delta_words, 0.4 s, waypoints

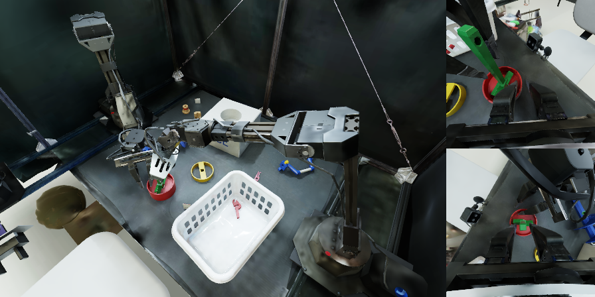R -208 546 406, -49 87 7, 12 -2 99, 28. L -260 612 405, 26 57 -78, -95 1 -31, 19. Camera 654, 0 73 68, 100 0 0

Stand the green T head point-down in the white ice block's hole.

R left 2 down 4 away 4 tipaway 0 close 1 L right 0 tipaway 0 close 1
